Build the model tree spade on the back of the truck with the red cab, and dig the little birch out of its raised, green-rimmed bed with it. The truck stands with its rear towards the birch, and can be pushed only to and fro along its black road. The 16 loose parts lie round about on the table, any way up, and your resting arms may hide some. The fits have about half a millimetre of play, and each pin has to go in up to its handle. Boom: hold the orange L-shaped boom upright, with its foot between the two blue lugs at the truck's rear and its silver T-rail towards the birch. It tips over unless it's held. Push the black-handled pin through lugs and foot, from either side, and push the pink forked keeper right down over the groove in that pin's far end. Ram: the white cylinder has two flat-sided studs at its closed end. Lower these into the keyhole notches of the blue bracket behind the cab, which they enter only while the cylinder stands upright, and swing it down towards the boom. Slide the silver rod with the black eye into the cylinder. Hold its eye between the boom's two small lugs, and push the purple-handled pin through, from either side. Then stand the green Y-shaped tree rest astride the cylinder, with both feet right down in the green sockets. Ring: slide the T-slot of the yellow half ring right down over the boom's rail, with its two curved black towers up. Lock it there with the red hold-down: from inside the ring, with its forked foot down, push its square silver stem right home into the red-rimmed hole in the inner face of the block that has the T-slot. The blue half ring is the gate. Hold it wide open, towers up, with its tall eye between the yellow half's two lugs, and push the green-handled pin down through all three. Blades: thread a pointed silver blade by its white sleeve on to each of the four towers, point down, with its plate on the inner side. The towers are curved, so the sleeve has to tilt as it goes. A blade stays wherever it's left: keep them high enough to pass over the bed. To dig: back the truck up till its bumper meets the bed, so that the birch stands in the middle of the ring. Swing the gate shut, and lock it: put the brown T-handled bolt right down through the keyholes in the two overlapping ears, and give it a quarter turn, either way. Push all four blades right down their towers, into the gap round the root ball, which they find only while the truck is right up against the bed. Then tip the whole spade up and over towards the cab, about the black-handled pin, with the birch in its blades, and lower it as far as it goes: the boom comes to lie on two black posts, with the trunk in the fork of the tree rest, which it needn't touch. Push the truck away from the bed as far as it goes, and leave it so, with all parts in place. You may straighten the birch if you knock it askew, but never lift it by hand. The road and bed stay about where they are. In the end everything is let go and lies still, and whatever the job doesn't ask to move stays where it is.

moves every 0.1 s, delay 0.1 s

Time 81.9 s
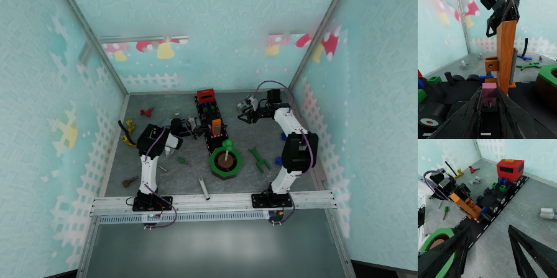C562 R540699393423556530552528581060 L497720388597502524524504403022

R500507533495502495500 L500494500
R499508523495502496500 L495488498504501499500
R499506518496501497500 L489484496504501499500
R498504511496501498500 L479480494504501499500
R497502507497500498500 L473475491504501499500
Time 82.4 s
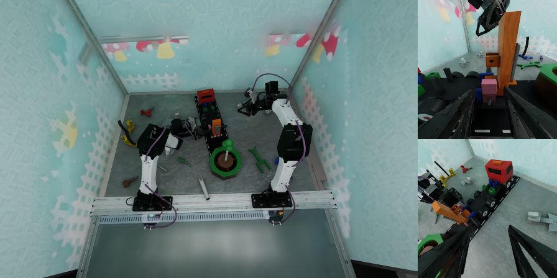C562 R542701406426560530555529578060 L497723388597504525525501403046

R497502503 L468458498506500499500
R497502502 L470444503508501499500
R496502502 L480448502509502499500
R496501503 L490449504508502501500
R496501503 L498451509507502502500
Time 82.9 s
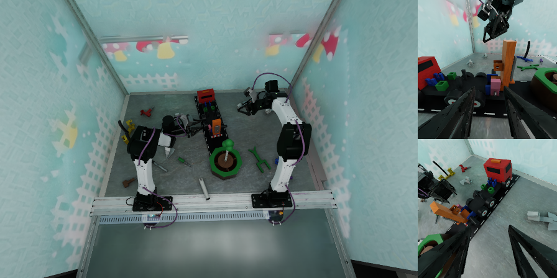C562 R542701406427561529556530578060 L487714389596505529529501404046

R496501503 L501445515507501503500
R496501503 L501447513508501502500
R496501503 L504445509508500503500
R496501503 L507447506507499504500
R496501503 L510443507507498505500
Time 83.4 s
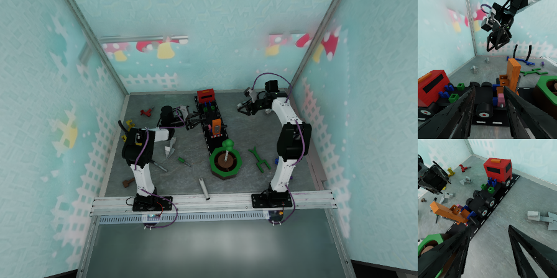C562 R542701406427562529556530578060 L487702394595508529529504404046

R496501503 L509447505508498503500
R496501503 L513445499509499504500
R496501502 L515447495509499505500
R498501501 L518442494509498506500
L514445494510499504500
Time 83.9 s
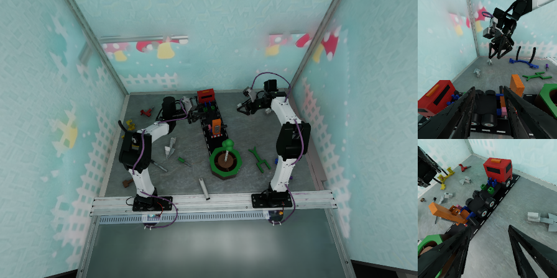C562 R541701407427562528555530578060 L492690397594514532531508405046

L513444488510499504500
L513446485510499505500
L517444481510499506500
L514447483510500505500
L513446478511500505500
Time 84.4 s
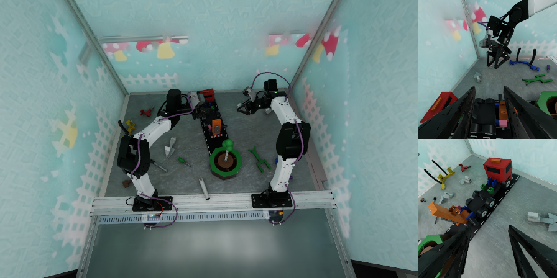C562 R541701407427562528555530578060 L500677394592520533530514406046

L511449475511500505500
L514449471511500507500
L512452474511501505500
L511450471512501505500
L508453468512501505500
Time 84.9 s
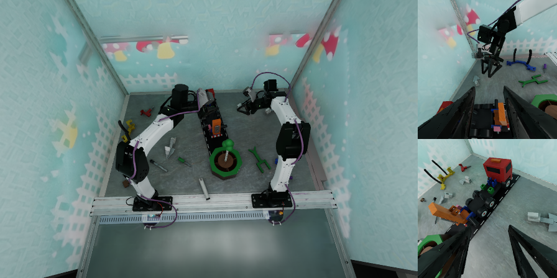C562 R541701407427562528555530578060 L507667386591526532527522406046

L510453463512501506500
L508455467511502504500
L506454465512502504505
L503457463512501505505
L505459457512502507500
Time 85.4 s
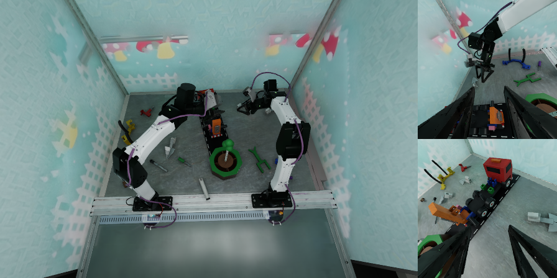C562 R541701407427562528555530578060 L513659376589533532522530407048

L504461462512503505500
L501460461513503505500
L498464461513503506500
L499466455513503507500
L498466461512503504500
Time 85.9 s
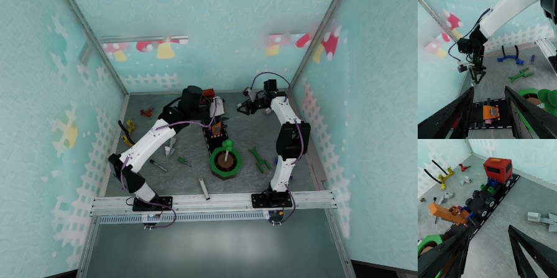C562 R541701407427562528555530578060 L518654363585542531514538409050

L495468460512504505500
L492471461513504506500
L493473455513505507500
L493474461512505505500
L490475461512505505505
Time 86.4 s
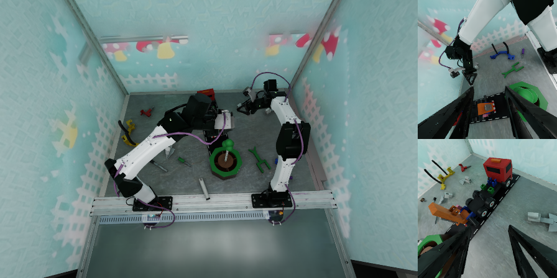C562 R541701407427562528555530578060 L520652347581551528501547412050

L488478462513505506505
L489480457514506507500
L489484451515509509500
L486486454515509509500
L484487463514507508500
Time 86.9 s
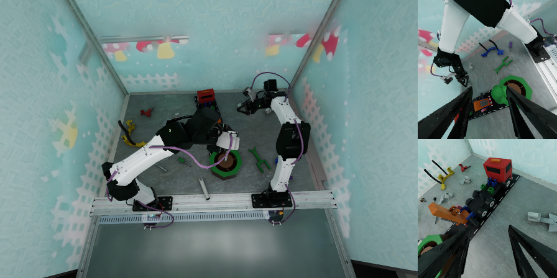C562 R541701407427562528555530578060 L521653332576560526486553417054

L483493465514508508500
L484496465514508509500
L485496470513508507500
L485503470512508509500
L485509472512508510500
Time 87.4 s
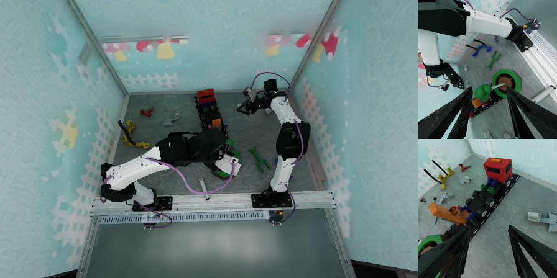C562 R541701407427562528555530578060 L518656314568570524464560428054

L486510477511507509500
L486516476511508510505
L486519478511508510505
L487517480510508509500
L487521480510508509500
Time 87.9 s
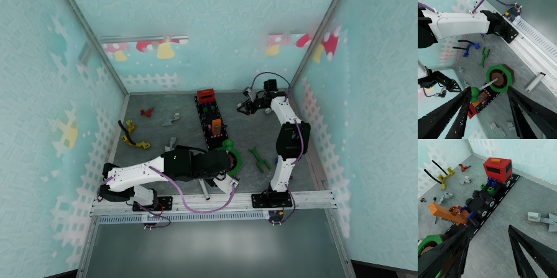C562 R541701407427562528555530578060 L516664305558577525447559439058

L487523483509507509500
L487526484509507509500
L487527485508507509500
L487528487508507509500
L487531488508507509500
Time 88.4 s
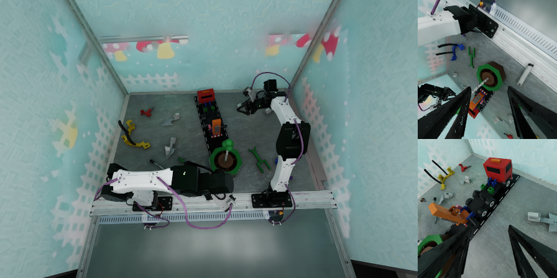C562 R541701407427562528555530578060 L512679295545585527429552453059

L491521492506505505500
L491522493505504505500
L492523495504503504500
L490532493505504506500
L493524494503503504500
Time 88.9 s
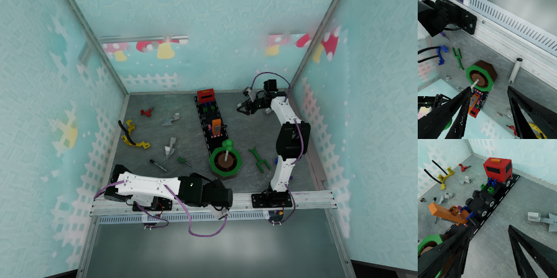C562 R541701407427562528555530578060 L506692291533590530418543461059

L493524496503502503500
L493526498502501503500
L488536498503501506500
L492527498502501504500
L493525499501500502500
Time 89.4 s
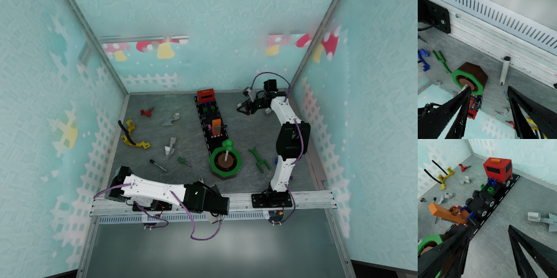C562 R541701407427562528555530578060 L501704289523592532413534466059

L494522500500499501500
L491525501500499502500
L494518500
L496515500500499500500
L498513499
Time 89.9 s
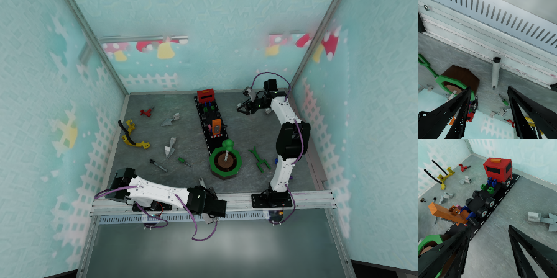C562 R541701407427562528555530578060 L496715289515593534409527467059

L497513500499498500500
L497511500
L498509500
L499507500499498498500
L499507500
